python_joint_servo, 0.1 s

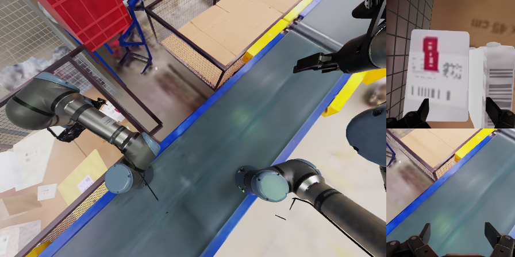R joints -71 -54 -111 -78 83 15, 375 -355 817, 46 2 -89, 3 -100 -1, 87. L joints -31 -158 -79 -34 82 179, 510 830 138, 13 -7 -99, -86 49 -15, 88. Camera 72 -7 1154, 27 3 -96, 4 -100 -2
right.servo_j([-1.246, -0.946, -1.940, -1.369, 1.442, 0.266])
right.gripper.move(0.087)
left.servo_j([-0.535, -2.753, -1.371, -0.586, 1.423, 3.123])
left.gripper.move(0.088)

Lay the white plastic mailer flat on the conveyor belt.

left.servo_j([-0.534, -2.728, -1.385, -0.599, 1.424, 3.123])
left.gripper.move(0.087)
